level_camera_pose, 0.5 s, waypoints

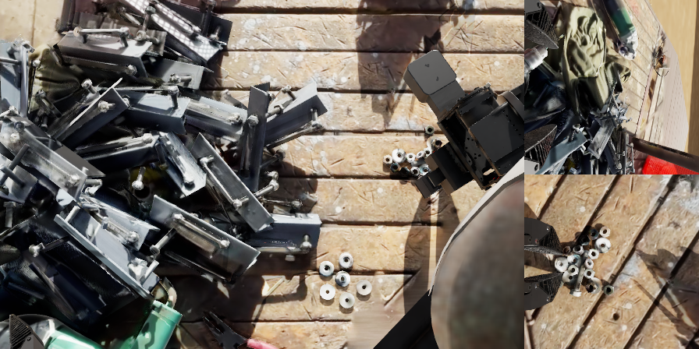R 253 1005 196, 0 100 0, 85 0 52, 23. L -326 819 -9, -29 59 75, 93 -2 37, 92. Camera 1018, 0 98 20, 100 0 0
R563751299500600500585500552023 L418705248471559575593498537092

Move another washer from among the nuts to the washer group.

R563751299500600500585500552009
